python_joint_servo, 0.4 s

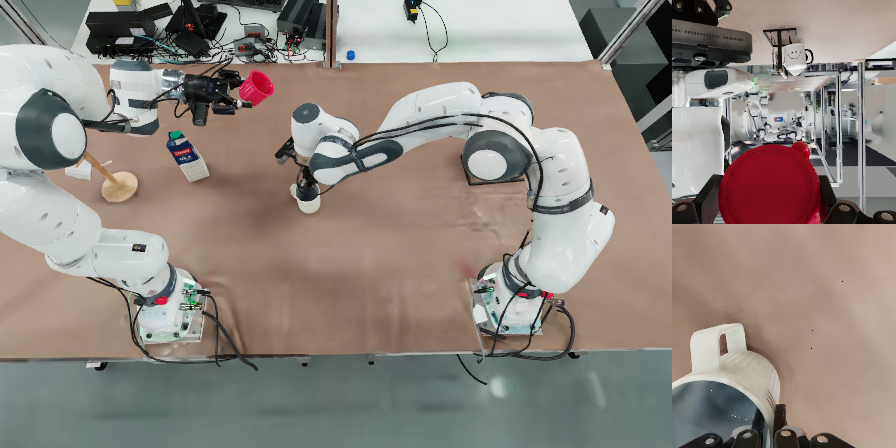R joints 44 41 19 -91 -16 130 15, 336 78 83, -1 -1 -100, 83 -55 0, 5. L joints -5 -1 1 -136 -86 97 -43, 466 242 368, -1 -99 -12, 100 -1 1, 66. Camera -280 28 1127, 41 -2 -91, -2 -100 1
right.servo_j([0.767, 0.708, 0.331, -1.596, -0.287, 2.262, 0.267])
right.gripper.move(0.005)
left.servo_j([-0.092, -0.021, 0.026, -2.365, -1.506, 1.693, -0.755])
left.gripper.move(0.066)

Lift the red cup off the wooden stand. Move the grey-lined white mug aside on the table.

right.servo_j([0.777, 0.711, 0.323, -1.592, -0.290, 2.271, 0.279])
right.gripper.move(0.000)
left.servo_j([-0.101, -0.052, 0.017, -2.388, -1.557, 1.707, -0.777])
left.gripper.move(0.026)
